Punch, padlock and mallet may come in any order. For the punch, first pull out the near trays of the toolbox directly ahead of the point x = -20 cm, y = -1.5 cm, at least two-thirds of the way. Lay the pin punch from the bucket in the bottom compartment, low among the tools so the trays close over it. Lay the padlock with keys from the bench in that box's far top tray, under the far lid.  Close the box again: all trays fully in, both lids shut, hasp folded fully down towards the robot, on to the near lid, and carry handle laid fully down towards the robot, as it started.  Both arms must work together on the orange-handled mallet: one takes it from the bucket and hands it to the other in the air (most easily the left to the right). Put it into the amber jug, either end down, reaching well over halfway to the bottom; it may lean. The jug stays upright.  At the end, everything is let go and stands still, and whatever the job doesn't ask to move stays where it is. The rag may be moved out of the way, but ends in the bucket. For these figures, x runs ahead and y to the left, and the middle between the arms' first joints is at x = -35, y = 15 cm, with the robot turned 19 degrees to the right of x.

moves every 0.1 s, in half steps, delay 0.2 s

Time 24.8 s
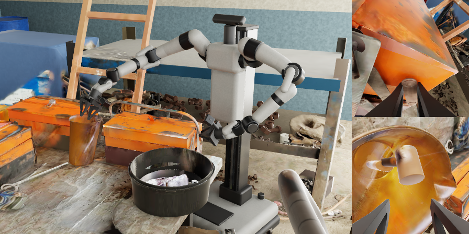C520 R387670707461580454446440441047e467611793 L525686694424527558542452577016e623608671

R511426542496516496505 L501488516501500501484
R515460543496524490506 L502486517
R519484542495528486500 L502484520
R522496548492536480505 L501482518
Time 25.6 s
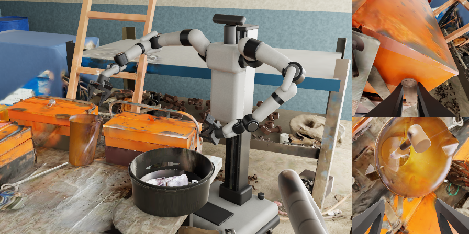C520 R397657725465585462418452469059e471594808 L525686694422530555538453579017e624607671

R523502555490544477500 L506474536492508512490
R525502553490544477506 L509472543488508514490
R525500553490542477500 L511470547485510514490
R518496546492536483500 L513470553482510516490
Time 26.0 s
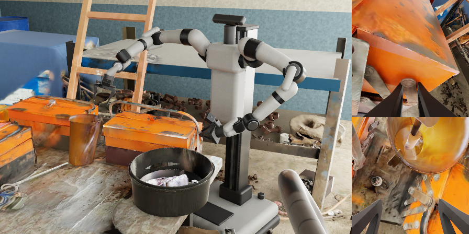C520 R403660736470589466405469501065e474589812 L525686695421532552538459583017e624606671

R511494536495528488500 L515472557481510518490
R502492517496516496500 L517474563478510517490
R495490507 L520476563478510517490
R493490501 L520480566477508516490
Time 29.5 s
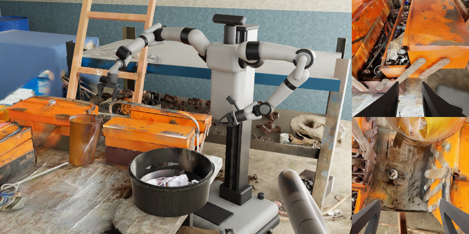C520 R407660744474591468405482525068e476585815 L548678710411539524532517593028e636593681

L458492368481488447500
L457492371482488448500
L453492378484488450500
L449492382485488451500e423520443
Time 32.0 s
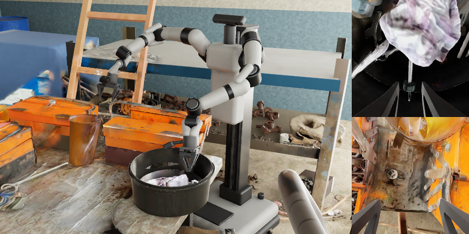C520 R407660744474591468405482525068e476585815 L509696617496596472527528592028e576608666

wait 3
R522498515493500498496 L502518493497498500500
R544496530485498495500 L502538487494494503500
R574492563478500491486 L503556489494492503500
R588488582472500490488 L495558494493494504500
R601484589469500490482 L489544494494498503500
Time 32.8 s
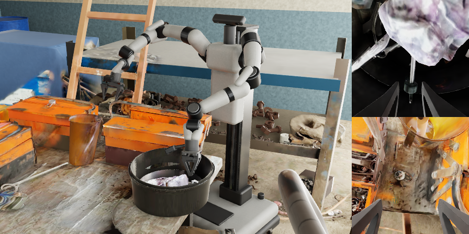C520 R414660746477589459404487525062e482578819 L512701614497595470524530592028e575611666

R602480585469500490489 L489534494
R605486570469500490483 L489528497500500503496
R605494558469500490490 L490526498
R606506544471498492484 L493516501
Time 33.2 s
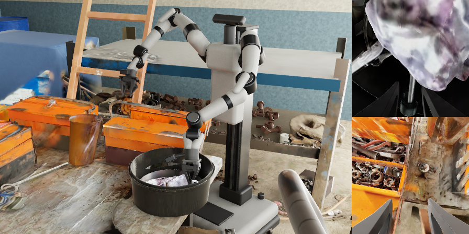C520 R435658762484579441403500526038e499563826 L511709611497594466522533592027e572617668

R605516537475498493491 L493506504
R602524523476496492487 L493502507500500500488
R601530516479496492492 L493502507500500500488
R601534513479496492490 L493502507501500501481
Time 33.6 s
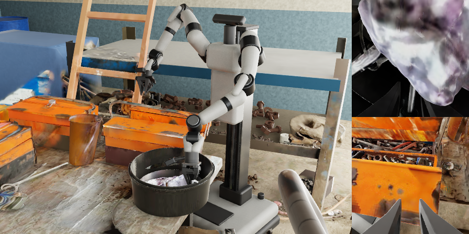C520 R456660770489566425404511524019e510559828 L511711611497594466521534592021e571619669

R601540516481498491495 L496502504501500501482
R582536509485498492491 L498486507500500500483
R568530506486498494495e458530493 L498470513
R537516502492498497500e469518493 L498454515
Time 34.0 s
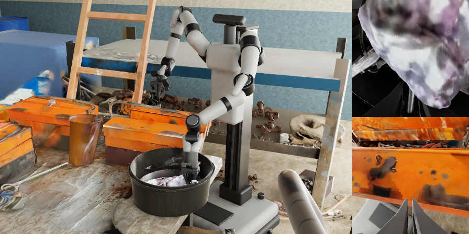C520 R473665772493555417404518521005e509561828 L510711611496594466522534592018e570619669

R518514505 L502444511
R506506503 L507426510499500501490
R503504500 L507412507499502501490
R501504501 L507396505499502501490
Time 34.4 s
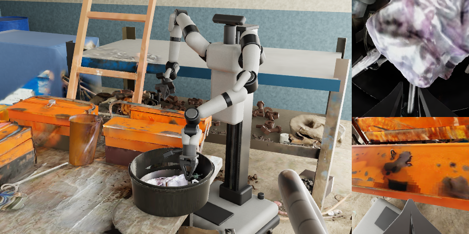C520 R481668772494549413404521518000e504564828 L508704617495595469522531593018e574614667

R503504500 L507388507501502501490
R504504502 L505386526506504503490
R501504501 L504386537507506505490
L500390557508506506490
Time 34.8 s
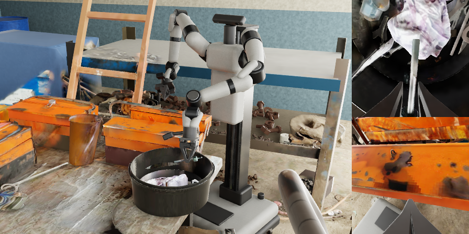C520 R482668772495549413404522518000e504565828 L508685621492595471524530593018e581602665

L498394569508506506490
L497398579510506507490
L495398580510508507490
L491402585510506507490e518444514
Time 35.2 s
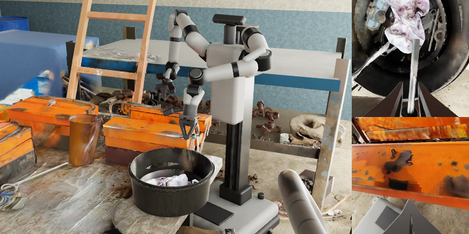C520 R482668772495549413404522518000e504565827 L507667632487597478527525593018e587591665

L487412593508506506490e509452513
L480438605507508507490
L475456612505508509490
L475484621507508507490
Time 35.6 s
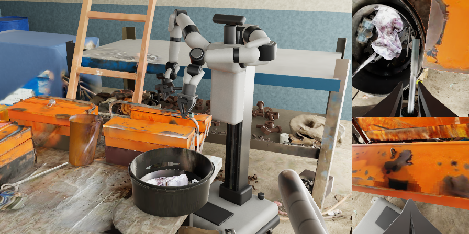C520 R482669772495550413404522518000e504565827 L504648654481597488532517593018e590582666

L476506631508508503490e453522499
L474512632508508503490e450488513
L469498626505508506490
L458500614504506510490
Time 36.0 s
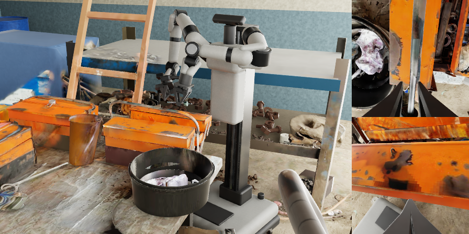C520 R482669772495550413404522518000e504565827 L500644676476597494534514593018e585587665

L458518609504506507490e443432547
L461558582
L452572557498504504490
L450598537
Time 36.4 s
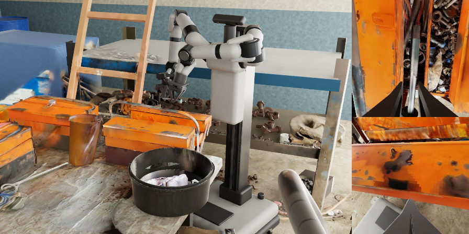C520 R482669772495550413404522518000e504565827 L493650702473596501538510592018e573579672

L458616525e428534531
L455614519e431540534
L455606522
L461578522
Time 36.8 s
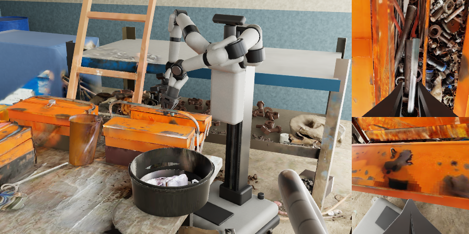C520 R482669772495550413404522518000e504565827 L484670708472596501538511592018e559583678

L474560519e459520529
L493532510e479498522
L494506503
L494492500
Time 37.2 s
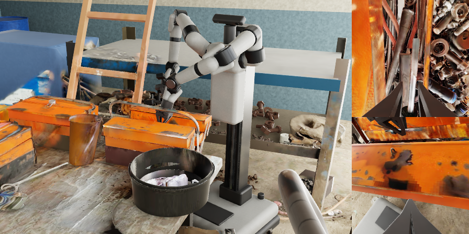C520 R482669772495550413404522518000e504565827 L478685711472596501539510592018e550590682

L497494497
L499496499
L499496499
hold
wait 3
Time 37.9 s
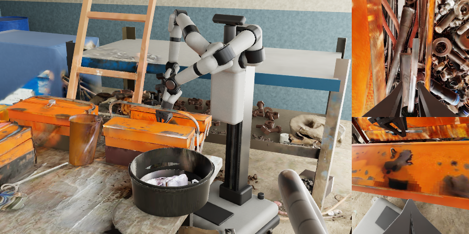C520 R482669772495550413404522518000e504565827 L477685711472596501539511591018e549589684

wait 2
L494518500
L490536501
L487554501
L493562507e473526524
L496558504e475518526
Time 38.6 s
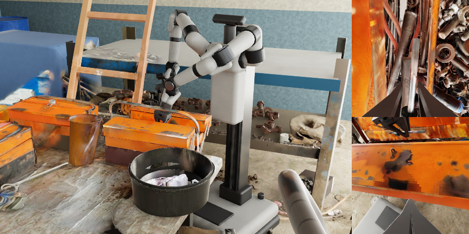C520 R482669772495550413404522518000e504565827 L475688711470596501538511592018e548591685

L496546501
L492530500
L497528500
L500526497
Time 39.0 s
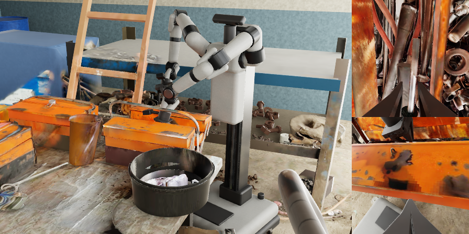C520 R482669772495550413404522518000e504565827 L474698711471596501539511592018e544595688

L502528496e489504515
L503528494e488502516
L503526500
L500500500500500500490
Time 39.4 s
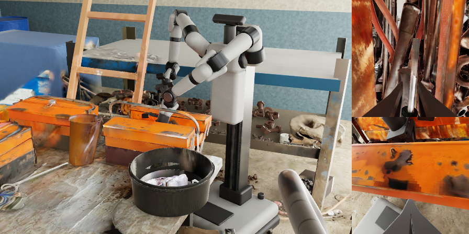C520 R482669772495550413404522518000e504565827 L473701710470595501538511592018e543598689

L500500500
hold
L502506496
L504506499
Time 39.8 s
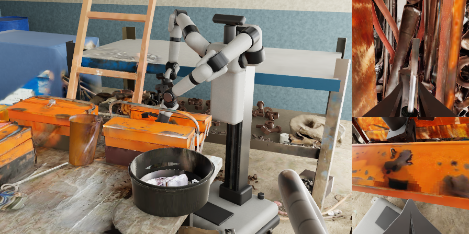C520 R482669772495550413404522518000e504565827 L472701710469595502538511592018e543598689

L503506497
L501504499
hold
hold
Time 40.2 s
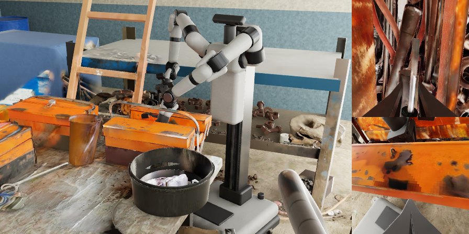C520 R482669772495550413404522518000e504565827 L472701710469595502538511592018e543598689

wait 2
L501504499500500500505
L503510500
L501508501500500500514
L499504501499500501506
L501502504
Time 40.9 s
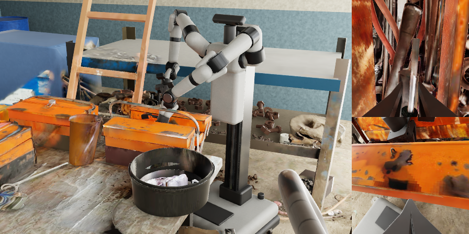C520 R482669772495550413404522518000e504565827 L472702710469595501538511592020e543599689

L501502507
L501504504
L501502504
L501502504
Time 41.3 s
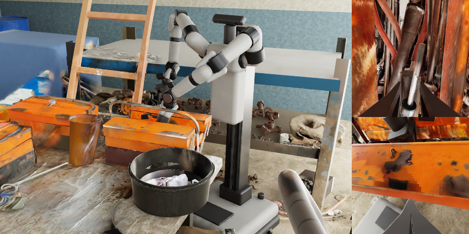C520 R482669772495550413404522518000e504565827 L472702709469595501538511592023e543599689

L505488506
L508474509499502499500
L515452513e503448506
L519438509e507432507
L521412497
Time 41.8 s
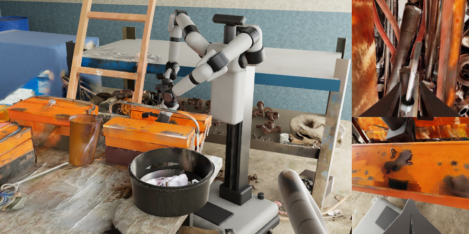C520 R482669772495550413404522518000e504565827 L473701710469595500539512591022e543597689

L525396486
L541392479507492502507
L556394481514488503507e577398489
L583424484527480505511e600416476
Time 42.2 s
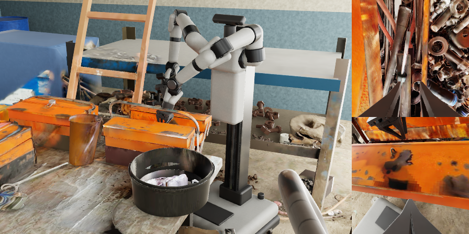C520 R482669772495550413404522518000e504565827 L479683712471596502540510591024e549581688

L590444485536474510508
L601470489543470509512
L602480490545468510508
L596478496546468512511e633484479
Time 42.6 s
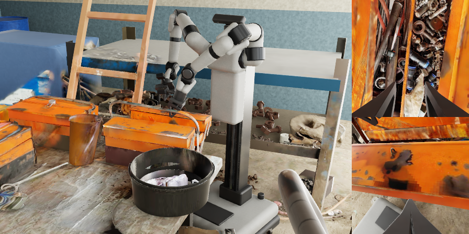C520 R482669772495550413404522518000e504565827 L495670712466592518529492595036e568567683

L596478496546468509508e636490492
L595476494545470510512
L588474495545468513508
L585486501545468513511
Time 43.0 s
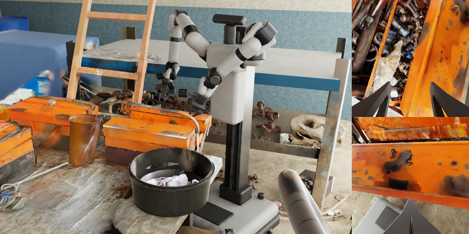C520 R482669772495550413404522518000e504565827 L516667713457581539511462592050e594566678

L580494505545468510508e629532525
L567502511545470513511e611542523
L567514517546468509508
L558524522546468509510
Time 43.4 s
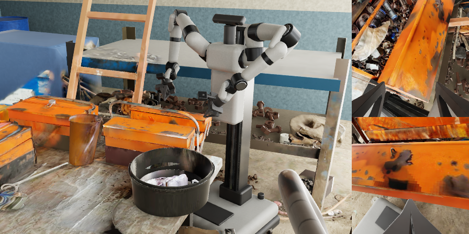C520 R482669772495550413404522518000e504565827 L533665715442563552498436576063e618569681

L551530523545470510507
R503516500 L546538523545470510510e530552494
R504532499 L545542529545470508507e522562485
R510548499 L543544529545470508510
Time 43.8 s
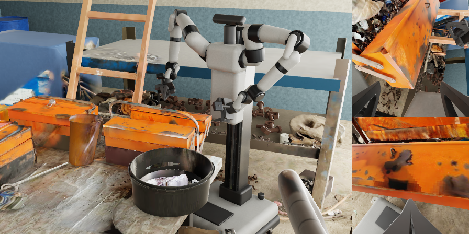C520 R482669773495550414404522518000e503566827 L544670720428540556491414550075e628577683

R513550496 L538544527542472507507
R513548496 L523538528535478506507
R512544495 L510532534529484506500e502572485
R506536489 L479528530521486505500e498578486
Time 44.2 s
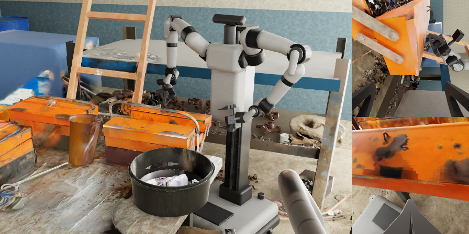C520 R482678773494551414404521519000e496573827 L552679725416520550490403522086e629589679

R502528485 L460530531517486504500
R498518480 L456526535511492500500
R494516481 L455526525506496500500
R491508481 L454514512
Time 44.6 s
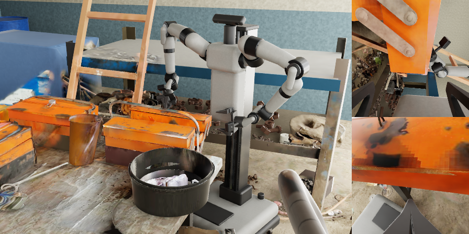C520 R483685771495551414404523519000e490580825 L548684733412510546491401505088e627604675

R492504483 L454506509
R492500486 L466502510499498499492e499526501
R491498484 L472500502499498499492e503520503
R491496484 L487500501500498500470
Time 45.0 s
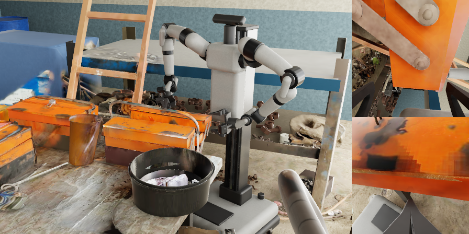C520 R483687769496551414404522518000e489582825 L542687737412509546491400504088e623612674

R492494483 L500504500500498497475
R492494486 L499504499500500497472
R493496487 L503512494497500494482
R492496488 L504512496497500494483
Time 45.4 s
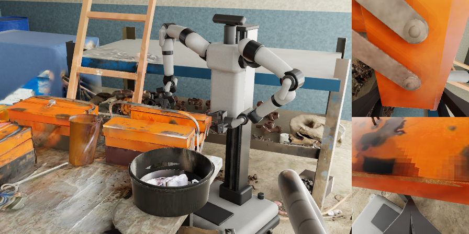C520 R482687768496551414404523518000e489583825 L537685737411506545494400503058e623615674

R493494490 L506512497497500494483
R495494491 L503512497497500494490
R496494493 L503512497
R496496493 L504512499
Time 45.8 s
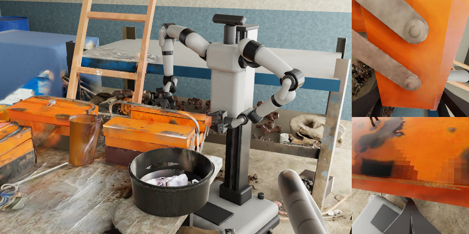C520 R482687767496551414404522518000e488583825 L537685737411506545494400503058e623615674

R496496496 L504512499497500494490
R497498497 L503512497497500494490
L503512497
L504512499
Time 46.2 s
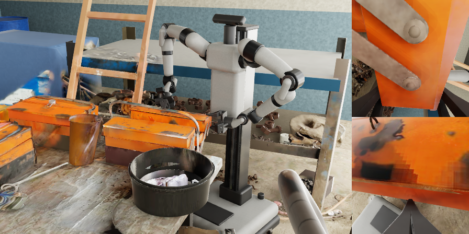C520 R481687766496551414404522518000e488583825 L537685737411506545494400503058e623615674

L504512499497500494490
L504512499
L503512497
L503512497497500494490
R497498497 L502506496
R496496496 L500502494
R496494493 L497500494
R497492494 L496500490
R493490493 L495498488
R492488491 L495496488
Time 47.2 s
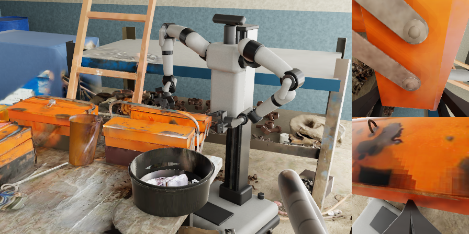C520 R481686765495551414404522518000e489582825 L537685737411508545493400504059e623614674

R491488490 L493494487
R491486487 L493492487
R489486485 L492492486
R488484484 L492490486
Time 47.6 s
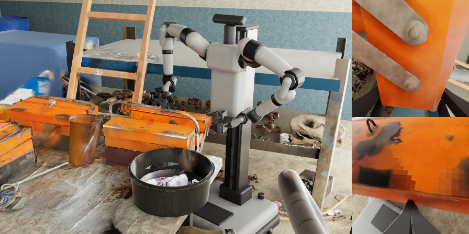C520 R481686766496553415404523519000e489581825 L537685737412509546492400504059e623614674

R488484484 L492490483
R487482482496500504500 L491488481
R487480480496500504500 L490486480
R485478478493500504500 L490484477499494501490
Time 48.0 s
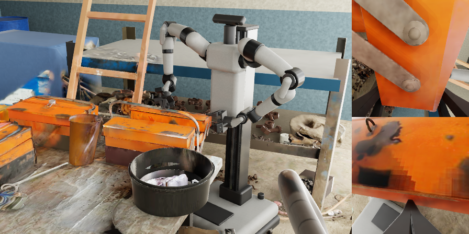C520 R481686766496554416405523519000e490580825 L537685737412510547491400504059e623613674

R483474472493500504500 L487482471500494503490
R482472468493500504500 L486478467500494503490
R478466461491498505500 L483474458500494503490
R500500500500500500500 L500500500500500500490
